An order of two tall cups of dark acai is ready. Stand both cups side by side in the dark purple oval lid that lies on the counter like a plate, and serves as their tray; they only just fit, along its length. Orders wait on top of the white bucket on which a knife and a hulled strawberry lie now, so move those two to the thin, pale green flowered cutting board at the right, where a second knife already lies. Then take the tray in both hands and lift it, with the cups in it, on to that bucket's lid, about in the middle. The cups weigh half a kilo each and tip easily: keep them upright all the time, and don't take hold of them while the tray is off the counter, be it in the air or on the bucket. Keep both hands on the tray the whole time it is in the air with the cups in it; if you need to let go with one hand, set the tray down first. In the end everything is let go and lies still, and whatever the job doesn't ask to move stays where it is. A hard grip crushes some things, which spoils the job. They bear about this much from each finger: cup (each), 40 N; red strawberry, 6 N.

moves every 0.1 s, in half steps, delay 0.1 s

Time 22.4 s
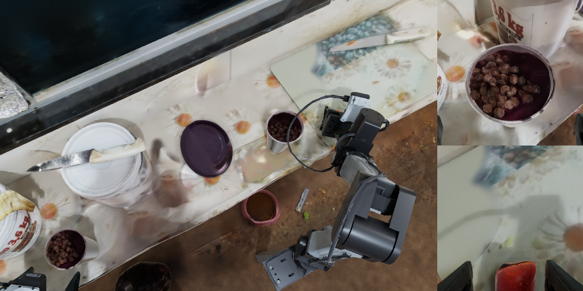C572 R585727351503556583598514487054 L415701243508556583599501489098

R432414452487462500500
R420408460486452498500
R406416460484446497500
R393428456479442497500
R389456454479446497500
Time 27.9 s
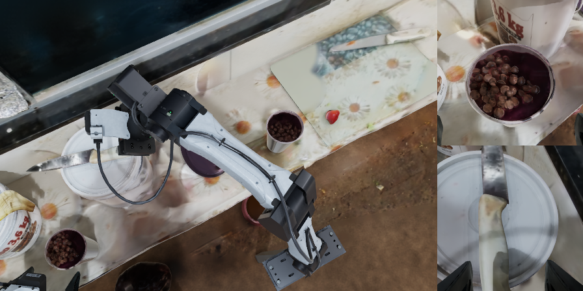C572 R446682312436576500486489598054 L415701243508556583599501489098

R495528482488494492500
R494526484490494493500
R494526484490494493500
R494526484490494493500
R493524486490496493500
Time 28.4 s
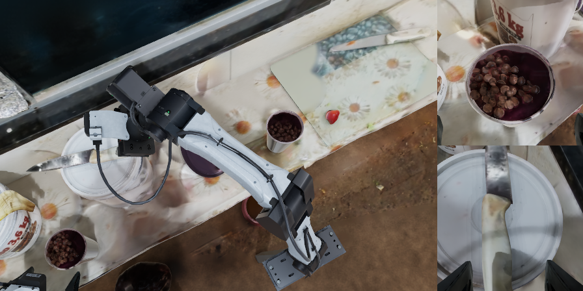C572 R446683311437577497485491598054 L415701243508556583599501489098

R496516489493498497500
R501506494
hold
hold
hold
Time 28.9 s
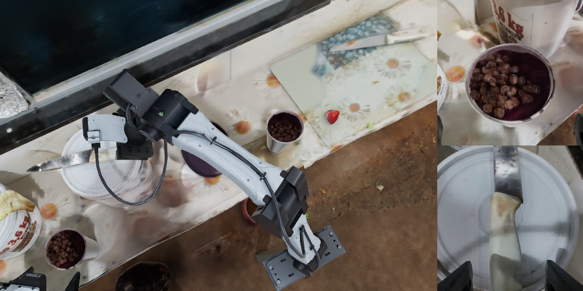C572 R445686309438579494483494598054 L415701243508556583599501489098

hold
R502496501
R501492503
R499490502
R499490502
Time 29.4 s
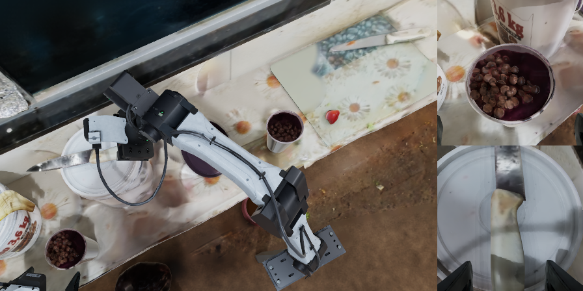C572 R445687309439579493483495598054 L415701243508556583599501489098

R501488503
R502488501
R502490501
R502492501
hold
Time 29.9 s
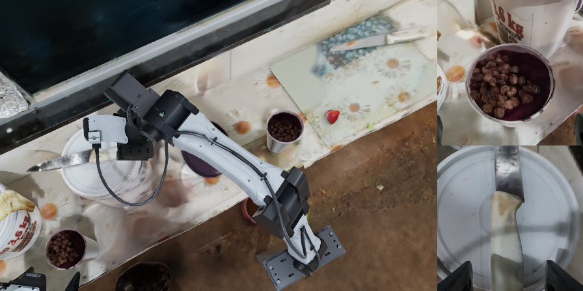C572 R445686309438578494483494598054 L415701243508556583599501489098

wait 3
R495510502 L501510507
R489516499 L503520512
R478532496 L504544529
R466548493499498497500 L506566543
R470544493 L501554536
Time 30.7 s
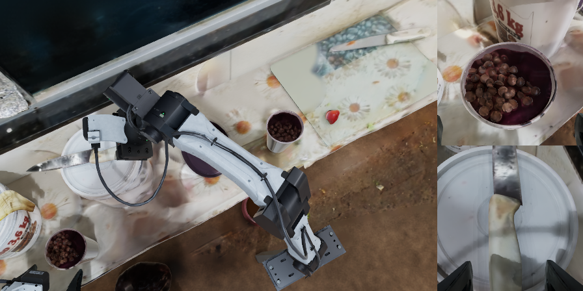C572 R444686309437578494484494598054 L416704245510555583599500489098

R465550494 L489552537
R464566501 L484554543501496507500
R466574502497500492500 L488558543502496505500
R467574500497500492500 L487554541
R475564501497500492500 L480534528501494507500
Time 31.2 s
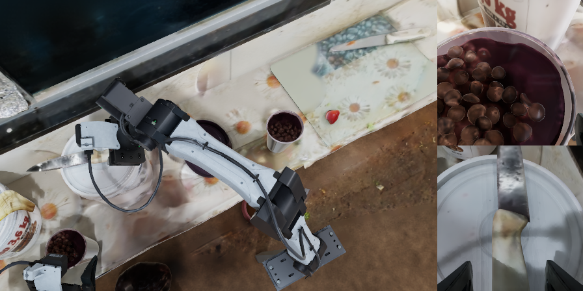C572 R439690307436577494482493598054 L418716253512556582599498487098

R481554502499500493500 L482524520501494507500
R485544504499500493500 L485514513501496507500
R489544504499500493500 L489512508
R490544502497500492500 L495512506
R490544502497500492500 L498512504
